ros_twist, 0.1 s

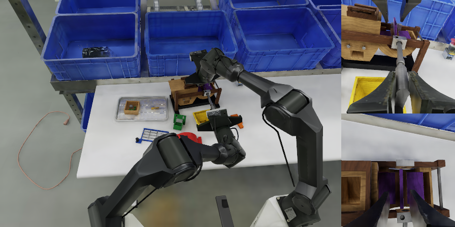R 484 -77 150, 50 -7 -86, 11 -98 15, 22. L 344 -97 120, 97 -3 -24, 1 -98 19, 15. Camera -137 126 733, 62 -7 -78, -11 -99 0

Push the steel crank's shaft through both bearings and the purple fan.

right_twist: {linear: {x: 0.000, y: 0.000, z: 0.000}, angular: {x: 0.00, y: 0.00, z: 0.00}}
right_gripper: {position: 0.022}
left_twist: {linear: {x: 0.006, y: 0.002, z: -0.003}, angular: {x: 0.00, y: 0.00, z: 0.00}}
left_gripper: {position: 0.000}
